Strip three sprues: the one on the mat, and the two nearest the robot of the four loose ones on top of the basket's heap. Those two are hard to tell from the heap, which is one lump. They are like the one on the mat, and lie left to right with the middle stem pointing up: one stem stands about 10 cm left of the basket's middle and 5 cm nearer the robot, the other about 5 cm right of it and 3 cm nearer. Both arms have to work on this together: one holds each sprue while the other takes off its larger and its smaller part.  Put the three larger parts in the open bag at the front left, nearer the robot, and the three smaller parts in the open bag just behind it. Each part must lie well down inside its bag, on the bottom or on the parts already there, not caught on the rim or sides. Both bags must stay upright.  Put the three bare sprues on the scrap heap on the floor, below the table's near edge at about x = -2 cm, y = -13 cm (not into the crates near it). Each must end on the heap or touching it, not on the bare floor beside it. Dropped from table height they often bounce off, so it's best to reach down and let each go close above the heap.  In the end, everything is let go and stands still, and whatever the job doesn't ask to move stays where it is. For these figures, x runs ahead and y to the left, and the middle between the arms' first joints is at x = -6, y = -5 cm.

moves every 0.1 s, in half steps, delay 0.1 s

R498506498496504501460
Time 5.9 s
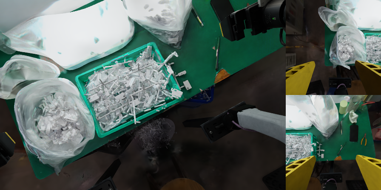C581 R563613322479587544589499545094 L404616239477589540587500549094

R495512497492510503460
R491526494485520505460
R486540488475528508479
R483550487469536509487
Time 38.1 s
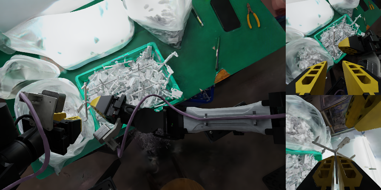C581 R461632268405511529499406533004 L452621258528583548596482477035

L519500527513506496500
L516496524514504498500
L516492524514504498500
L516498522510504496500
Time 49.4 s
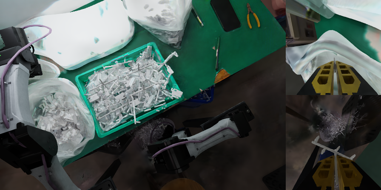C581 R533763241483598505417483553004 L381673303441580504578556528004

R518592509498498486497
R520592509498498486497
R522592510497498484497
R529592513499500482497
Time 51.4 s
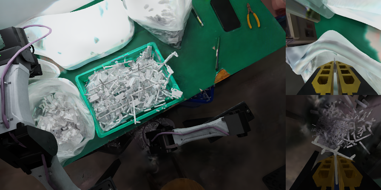C581 R529812241493600500415494552004 L381673303441580504578556528004

R547518512502500486497
R547514512502500486497
R543512511500500488497
R541512513500500488497
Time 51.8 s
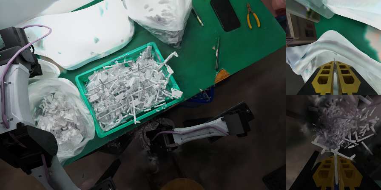C581 R530814242494600500415495552004 L381673303441580504578556528004

R543510511500500488497
R540510509500500488497
R536508510500500488497
R526506508501500492497
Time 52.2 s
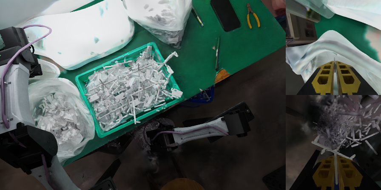C581 R533815242497600500415497552004 L381673303441580504578556528004

R511502504
hold
R494500499
R494500499
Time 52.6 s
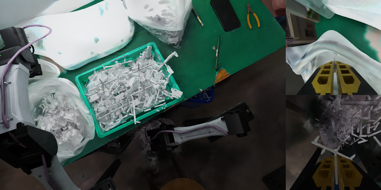C581 R536815243500600500415500552004 L381673303441580504578556528004

R496500499
hold
hold
hold
R500498500500500500531 L500498500500500500514
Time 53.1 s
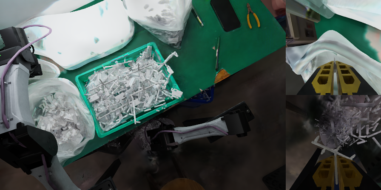C581 R535815243500600500414500552004 L381673303441580504578556528004

R500498500500500500531 L500498500500500500513
R500484500500502500522 L510486498500502500510
R500470498 L518474499
R495442497 L528458497502502502500
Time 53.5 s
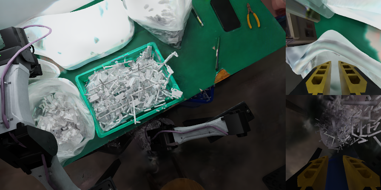C581 R537815244501600500414501552034 L381673303441580504578556528015

R472420491497504507500 L536442498507502503500
R453408486496504511500 L540424499511502504500
R446406483494504513500 L540412499513502504500
R453408484496506513500 L536408496515500503500
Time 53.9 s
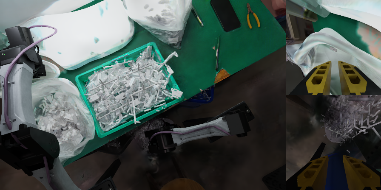C581 R540803244505600501415504552034 L387670302441581504579556524015

R465408488496506511500 L533416490513500504500
R474408490497508509500 L532422484512500500500
R474408490495508507500 L533428480512502498500
R472408489495506507500 L534430474513504494500
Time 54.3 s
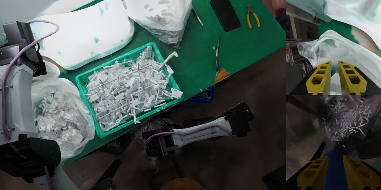C581 R539788244503600500415503553034 L392661302441580508579556525015

R471408487495506509500 L535432469516506489500
R474408488497506509500 L535432469517508483500
R478408490497508507500 L536434471519512480500
R480408491497508505500 L534438474521514480500
